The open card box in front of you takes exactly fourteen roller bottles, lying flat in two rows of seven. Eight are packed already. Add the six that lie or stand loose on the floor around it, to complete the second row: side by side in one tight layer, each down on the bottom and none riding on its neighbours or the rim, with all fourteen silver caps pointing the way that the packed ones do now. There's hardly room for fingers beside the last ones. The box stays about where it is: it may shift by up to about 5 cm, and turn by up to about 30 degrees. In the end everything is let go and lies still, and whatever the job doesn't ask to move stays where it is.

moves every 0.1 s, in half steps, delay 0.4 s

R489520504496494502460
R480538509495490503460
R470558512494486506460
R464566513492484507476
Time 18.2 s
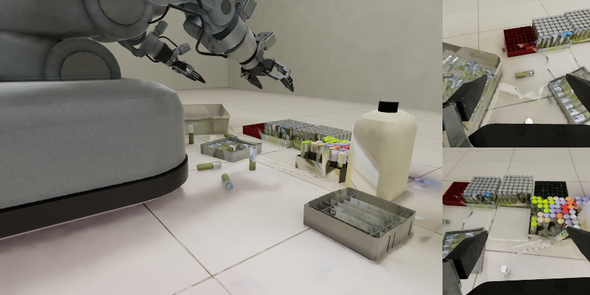C516 R538521450559560553568499426102e436445349 L483522538574559533540501408101e349447480

R467560511491484505488
R469560510493484504495
R471566509494484506500
R473566508494484506500
R479566507496484505500
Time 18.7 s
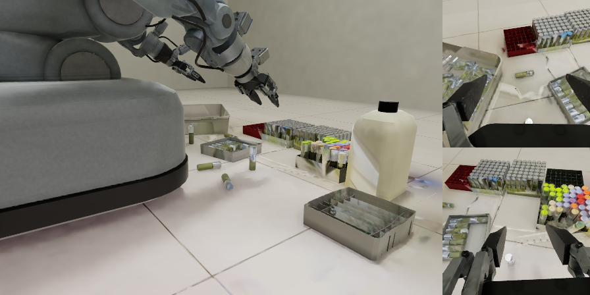C516 R532532453552565556575498434053e440447348 L483522538574559533540501408101e349447480

R482570505496482505500
R485568501493484504500
R491566500495490503500
R495560503498492501500
R496556497498494501500
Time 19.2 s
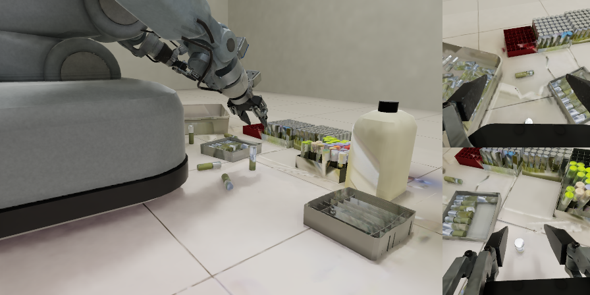C516 R526549455539569560584499447051e448452349 L483522538574559533540501408101e349447480

R495546498
R497528499
R498524501
R501522502
R498522501
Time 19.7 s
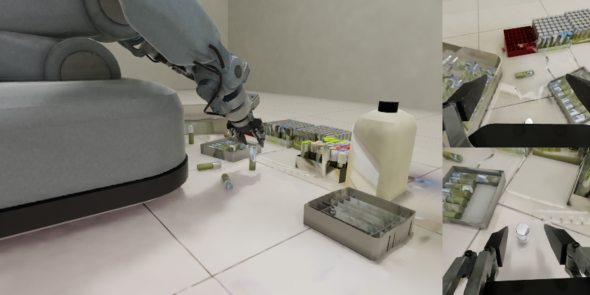C516 R525561455535571561588498452051e454456351 L483522538574559533540501408101e349447480

R497518499
R498518501
R498518501
R498516501
R498514501
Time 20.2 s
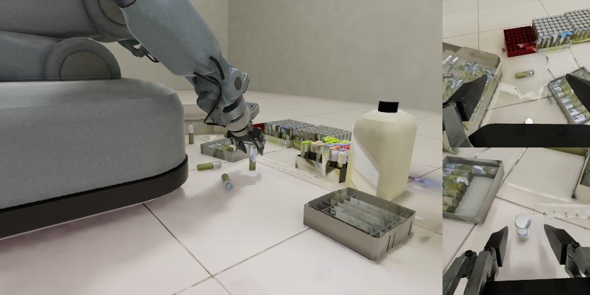C516 R524567455535571561588498452051e455459353 L483522538574559533540501408101e349447480

R498508501
hold
hold
hold
R498500505498498501460 L499504498502506504460
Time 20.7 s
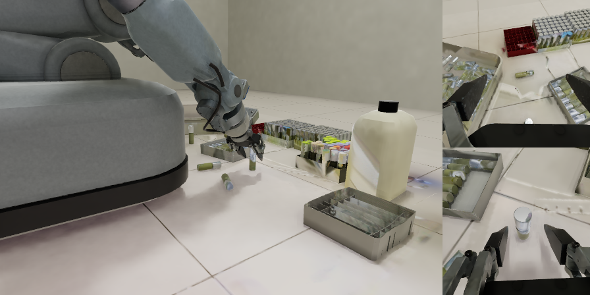C516 R524570455535571561588498452051e455460355 L483522538574559533540501408101e349447480

R496500509498498501460 L496508497504512507460
R498498508500500500469 L496512497506518511460
R500498504500500500487 L495516498507522512476
R501498502500500500491 L496516500507524512488e486492571
R503498501500500500491 L493518499507526512500e489490572
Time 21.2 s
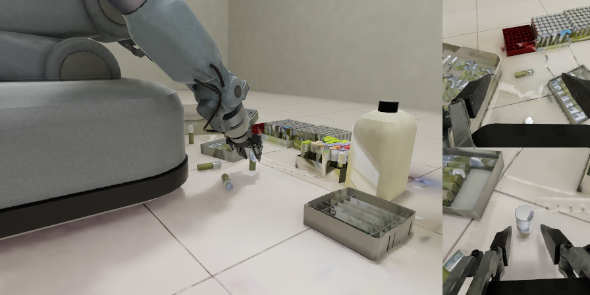C516 R524571455534572561588498453032e456460355 L482523538574560531537502407083e349447482

R502492499486500508491 L494518497508528511500
R499486498472500515490 L494520497508526510500
R500486500467500518490 L495520498506526511500
R501488502467500515490 L494520497506526511500
R505490504467498515490 L494520497508526510500
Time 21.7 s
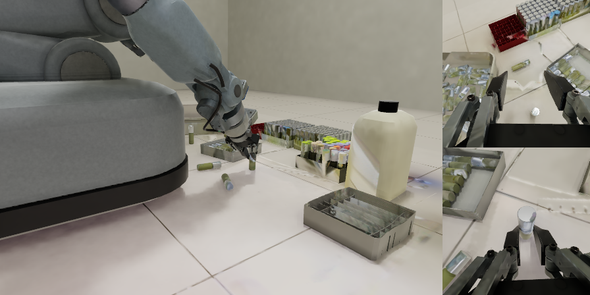C516 R523571456533574559588499453019e456461355 L481527536572566519517510402050e346445497

R504492503467498515490 L493520495508526510500
R507492508480498509490e773454458 L497512499505516504500
R502504474466496512490e806434497 L497512499503516505500
R495516453453496519490e799424551 L493518495505524509500
R501518452447496520490e769426597 L493518499508528510500
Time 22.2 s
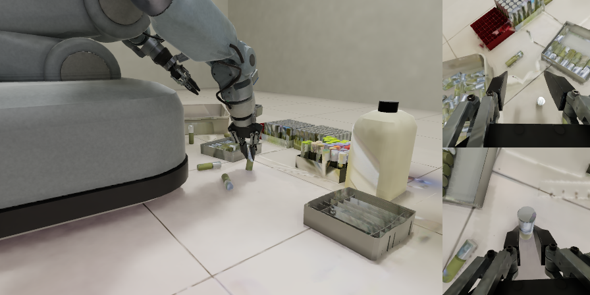C516 R522569456519591536588500452019e467464359 L479531535569572506492516402050e346442512

R514520447444496519490e731428627 L494518497507526508500
R529520461459496509490e656446606 L495518496504526507500
R542518486478496498490e585468572 L495520496505528509500
R526522506494498497490 L496520500507528508500
R509526509 L495518498504528507500
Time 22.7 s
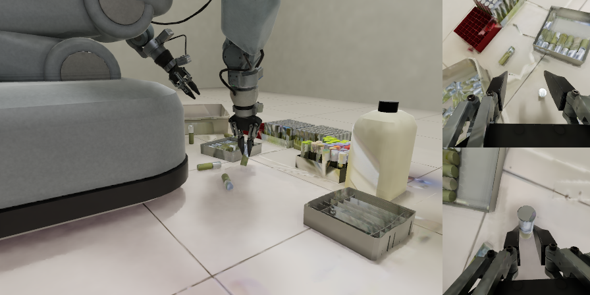C516 R519569459505598517588504452019e517457363 L478535535565576496472520406050e348440524

R507530501e519496531 L493520499505528509500
R504532495e525490534 L496520502505528509500
R503522489 L496518497504528507500
R500514487 L496518500504526507500
R498490488498496501490 L496518500502526508500
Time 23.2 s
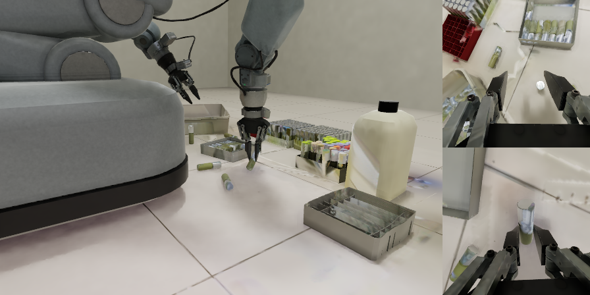C516 R525573460504600505589499454019e536451378 L476539533557581484448520417050e353438536

R498470488498494501490e534462509 L498518501502528508500
R498458496497480499490e547450520 L497518504502528508500
R504454507498466496490 L496518502501528506500
R494460510497462499490 L497518504501528506500
R486464512498464501490 L496520502499528507500
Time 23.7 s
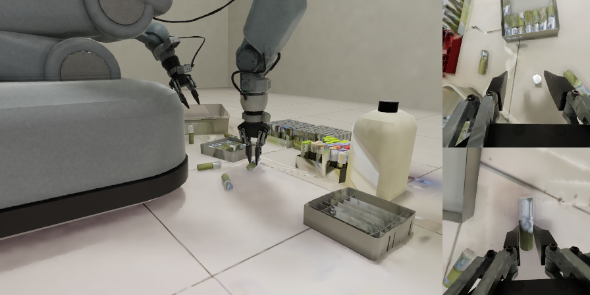C516 R524574459503600504589499455019e540449383 L475544532545585473428518433050e360439545

R485468522497464499490e549448564 L499518503499526507500
R480472527497462499490e550444587 L499518503499526507500
R481480531497460499490 L501518502497528506500
R481488528497462499490 L501518502497528506500
R478492530497462499490 L500520504497526506500
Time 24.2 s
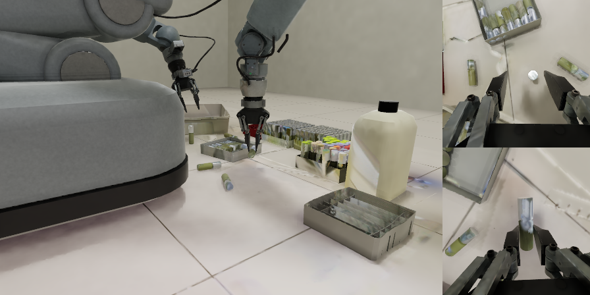C516 R524565460503600503598497481019e549439389 L474548532532587463412513454050e369443551

R481494528497462499490e516460596 L499518503497526506500
R482498530497464499490e509462595 L499518503495526507500
R485500531496464497490 L501518502494526506500
R484502529496464497490 L500518504494526506500
R482502530497464499490 L497520504492526507500
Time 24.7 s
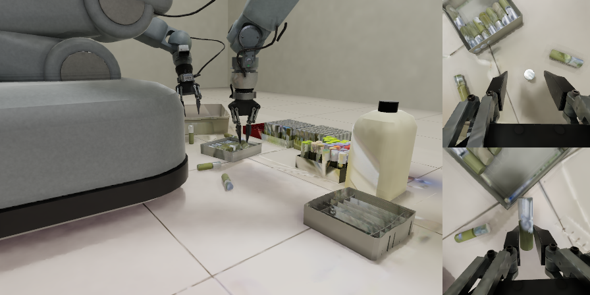C516 R517561469502600502599498515019e556428410 L473552531516587454403506478050e379450553

R482504530497462499490e485464597 L500518504491526505500e561504524
R483506532499464498490e479460603 L500518504491526505500e564496529
R489508526499468498490 L498534508496516505500
R495512516497474499490 L500544504497506504500
R498512513497480499490 L494542501
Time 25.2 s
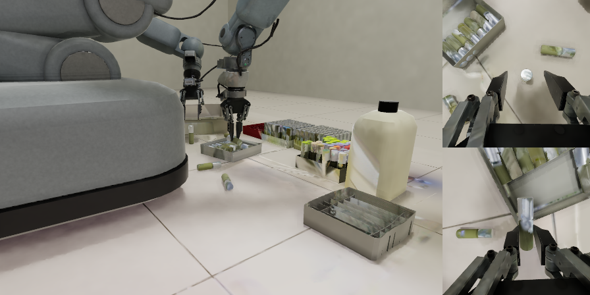C516 R511561477501600500588499547019e556422431 L473556531499584446400501502050e392455554

R498508513500486500490 L497530504e523492513
R501508506500490500490e488492527 L499524503e519486519
R503508501500492500490e490494524 L496522505
R503508501499492498490 L496520502
R503508501499494498490 L500516500
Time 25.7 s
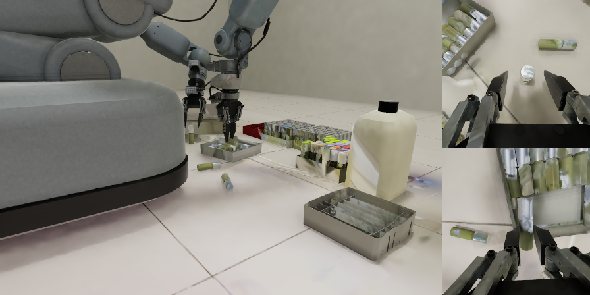C516 R508563482501600500574499567019e551417448 L473564531492582443401499512050e402457556

R501508502500494500490 L501514502e515494507
R502508499500494500490 L499516503e516492509
R499508498500494500490 L497514504
R497504499 L497508504
hold
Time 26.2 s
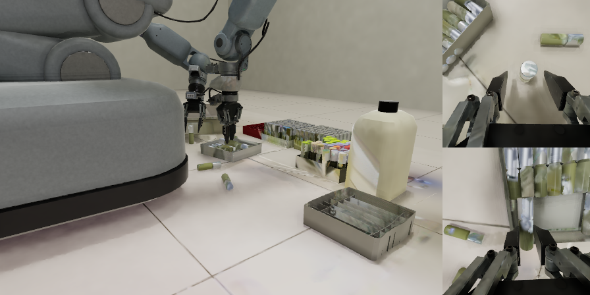C516 R508565483502600500569499572019e549416452 L472569531492582444401499512050e405456558

hold
hold
hold
R500506496
R502510492502500504490
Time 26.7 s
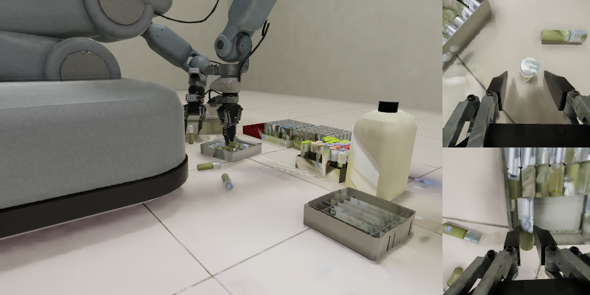C516 R508566483502600500567499574019e549416453 L472571531492582444401498512050e407456559

R503512489505500504490
R507508492
R503508494e506516481
R501512497e504520482
R503512496
R502512499
R503514501
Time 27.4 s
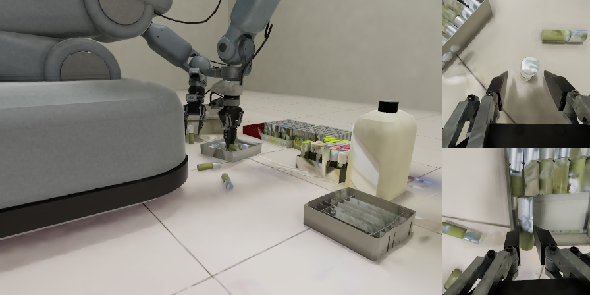C516 R509568482500600502567499575019e549418451 L472571531492582444401499512050e407456559

R500512500
R502512499
R501514502e499518489
R500512500e500518487
R500512500
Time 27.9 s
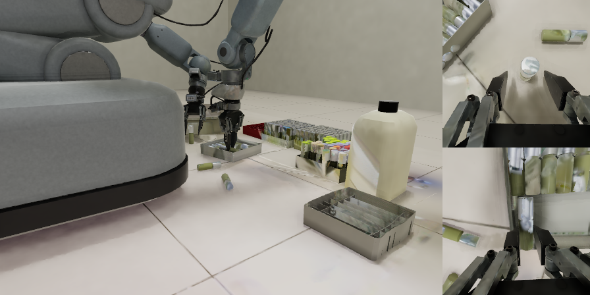C516 R509571481500600502567499574019e549421449 L472571531492582444401499512050e407456559

R501512502
R503508501500502500514
R500504500
hold
R500500500500500500494
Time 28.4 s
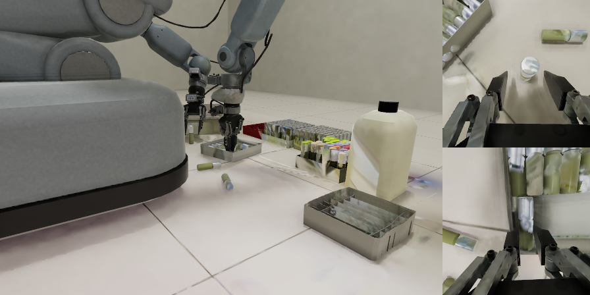C516 R509574481500600502567499574019e549424448 L472571531492582444401499512050e407456559

R501500502500500500491
R500500500500500500493
hold
hold
hold
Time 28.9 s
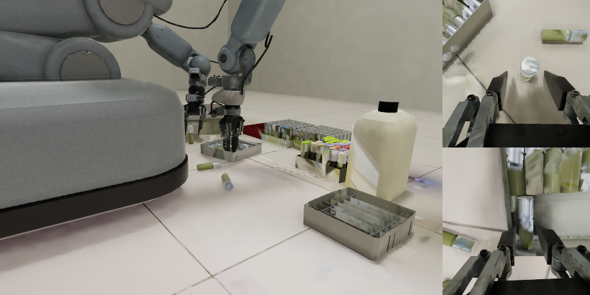C516 R509575481500600502567499574027e549425448 L472571531492582444401499512050e407456559

R498482501 L499500498500502500460
R498462501 L496502497499502498460
R501452502500490500528 L498500496499500498469
R500454500500482500528 L497500499500500500488
R499462494497474499520 L496500500501500502491
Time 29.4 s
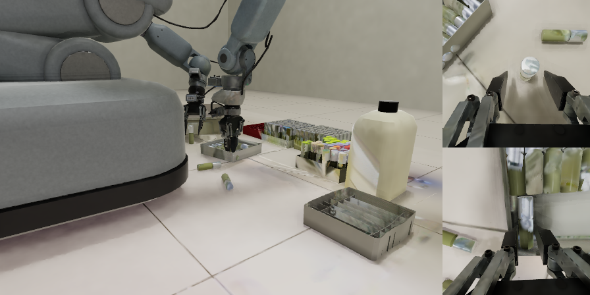C516 R509574481500600502567499574023e549424448 L472571531492582444401499512045e407456559

R496468493497472499506 L497500499500500500490e505490509
R499470489497470499500e504470507 L496496502515500499490e482478517
R500472484497470499500e506474499 L495492507533500498490
R497474481498474501500 L498490496538502495490
R498476480498472501500 L499492485535504492490
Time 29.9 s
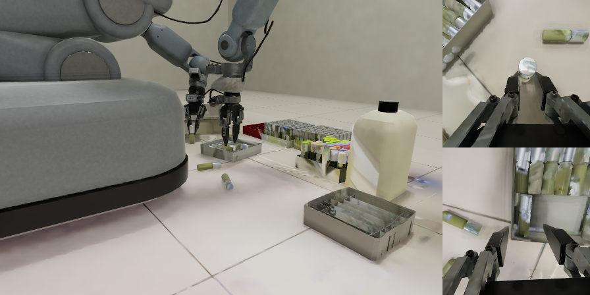C516 R509565481500600501557499583049e551415450 L473571531492582444401500513019e406455559

R499480473497470499500 L502492483535504492490
R498482471497470499500e506486494 L500494487536502494490
R496486468497472499500e511494483 L500496484535502492490
R494490469498474501500 L500500487535502492490
R493492467496472502500 L498506488534502495490
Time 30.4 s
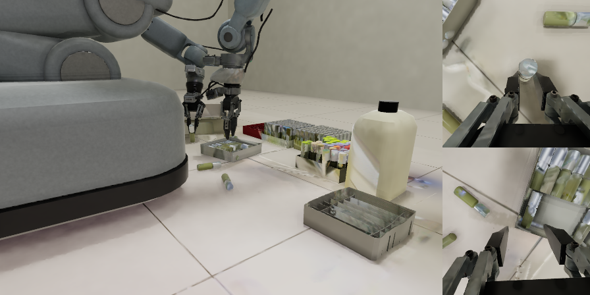C516 R509558478500600500533500594050e551408453 L472570535495596471401499512019e400451562

R500494466496472500500e506496490 L500510488534502495490
R501496468497472499500e512504480 L496514477519502497490
R493498467498474501500 L491516466
R491498466496472502500 L492520473
R496498463496470500500e507504485 L489526472
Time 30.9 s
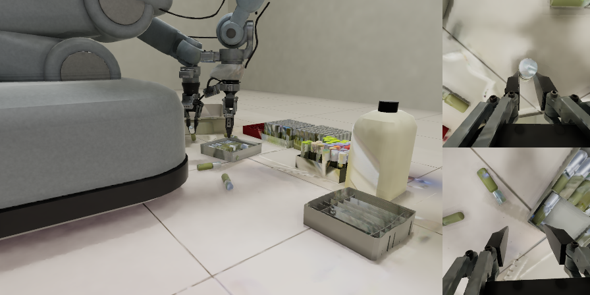C516 R509556471500600498507502600050e551404453 L473570536501600506401500512019e398453559

R500498466497470499500e512510473 L487532475
R492500465496474502500 L487532484
R492498468497472504500 L486522492
R498498467496472502500e509504484 L486514496
R500498466496472502500e514510472 L488488500499502503490
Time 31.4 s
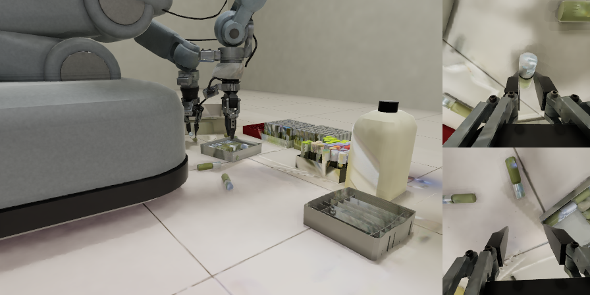C516 R509555464502600497481504598050e552404451 L474574531503599511401501513019e399457556

R492500465496474502500 L488468500500506500490
R492500468496472502500 L501450493500518491490
R494500464496472502500e508508482 L510444485499530485490
R501498468496472502500e514510467 L521450475498534483490
R494500464497474504500 L529456466499534485490
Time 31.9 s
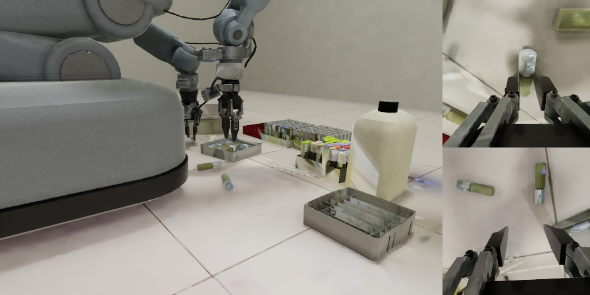C516 R508555457501600495457505590050e554405447 L472575530502599511401500514019e399457556

R492498468497472504500 L538470457500536487490e496496502
R496498463496472502500e507508480 L539480454501536486490e504504498
R497498470496472502500e512512468 L538490449500534488490
R492500465497474504500 L538496445501534490490
R492500468497472504500 L547496449504536491490
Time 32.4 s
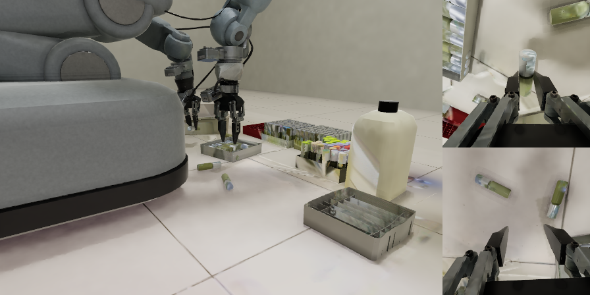C516 R507555449501600493435506576050e555406445 L476564526516598509409511539019e395451560

R496502463495472503500e506512478 L544500451503536494490
R497504470496472502500e511516466 L526500472515564499490
R494506469497474504500 L507500492526594502490
R492508468496472505500 L496502500530604504490
R496510468495472503500e504518482 L495502503532604505490e541472530
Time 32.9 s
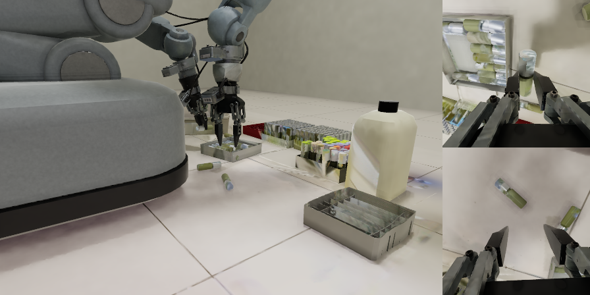C516 R507555442501600491417506556050e555407443 L487561514528596505427517566019e400453560

R496514472497472504500e506524469 L514502483522574502490e549488514
R497518474497474504500 L533502459507544501490
R497522479497474504500 L546500450503536501490
R500526479497472504500e498528488 L542500456504536503490
R502528483496472502500e501532477 L541502457503536505490e598484504
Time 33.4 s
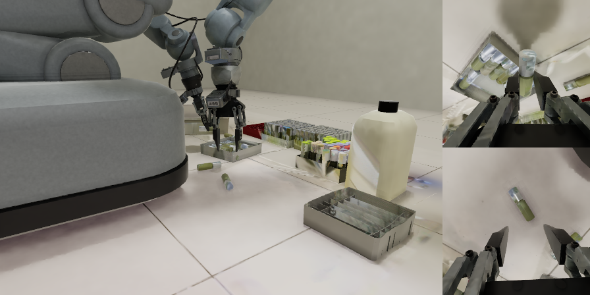C516 R506557435501599488406505533050e556411440 L491561511530595504499496600019e411449565

R501528486496474502500 L541502459502536508490e611476503
R498528496497474504500 L545502466505538509490
R502530495496474505500e495528491 L542504468503536510490
R503520496496484502500e503524469 L523504480501520506490e579470495
R502518499498488501500 L521508489502516504490e579462495
